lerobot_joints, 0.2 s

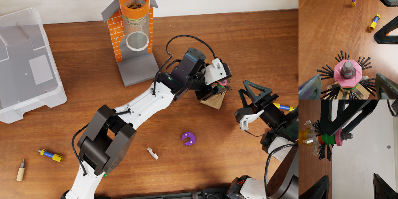R joints -39 86 20 50 -67 -101, 326 -307 161, 87 49 -10, 12 0 99, 48. L joints -46 126 97 -7 29 20, 361 -234 139, 13 -85 -52, -99 -16 2, 58. Camera 23 29 893, 37 -3 -93, -8 -100 0
{"right_j1.pos": -38.9, "right_j2.pos": 85.6, "right_j3.pos": 20.1, "right_j4.pos": 50.4, "right_j5.pos": -67.3, "right_j6.pos": -101.3, "right_grip.pos": 48, "left_j1.pos": -46.2, "left_j2.pos": 126.0, "left_j3.pos": 97.2, "left_j4.pos": -7.1, "left_j5.pos": 29.3, "left_j6.pos": 20.1, "left_grip.pos": 58}

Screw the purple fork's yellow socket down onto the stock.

{"right_j1.pos": -40.4, "right_j2.pos": 89.9, "right_j3.pos": 27.7, "right_j4.pos": 44.1, "right_j5.pos": -62.7, "right_j6.pos": -92.6, "right_grip.pos": 43, "left_j1.pos": -43.8, "left_j2.pos": 117.2, "left_j3.pos": 86.8, "left_j4.pos": 2.1, "left_j5.pos": 30.8, "left_j6.pos": 8.7, "left_grip.pos": 58}
